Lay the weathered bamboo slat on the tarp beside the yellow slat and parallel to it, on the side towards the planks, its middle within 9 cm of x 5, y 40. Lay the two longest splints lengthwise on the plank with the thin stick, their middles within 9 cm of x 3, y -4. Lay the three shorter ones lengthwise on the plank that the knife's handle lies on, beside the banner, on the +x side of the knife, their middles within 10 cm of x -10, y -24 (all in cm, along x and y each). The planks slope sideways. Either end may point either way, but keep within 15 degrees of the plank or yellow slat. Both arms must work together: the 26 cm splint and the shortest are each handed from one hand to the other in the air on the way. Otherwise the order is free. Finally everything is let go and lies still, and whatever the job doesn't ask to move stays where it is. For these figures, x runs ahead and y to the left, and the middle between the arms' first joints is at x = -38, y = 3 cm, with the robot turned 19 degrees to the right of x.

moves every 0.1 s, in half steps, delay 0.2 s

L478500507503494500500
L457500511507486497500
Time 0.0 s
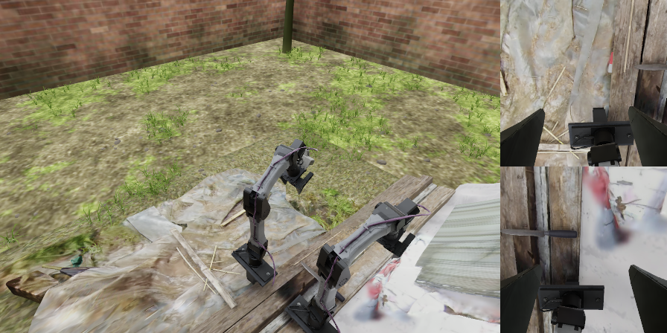C538 R631726419533589530567500426087 L555724503534590529567499426087

L429522531503476500500
L410536547502470501500
L391556553497464505494
L382568551493464507494
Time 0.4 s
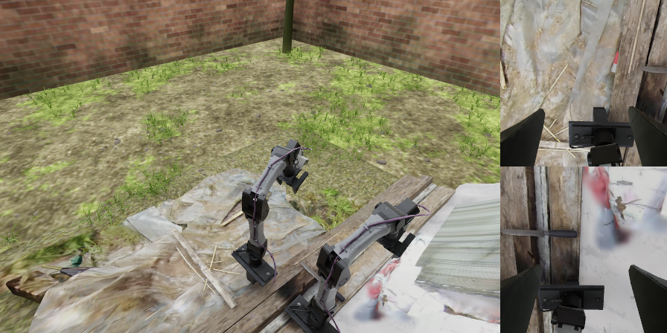C538 R631726419533589530567500426087 L546728508528590533576500435087

L375582544487462508494
L374592543481464509500
L363592527480462510495
L352592518482460514500
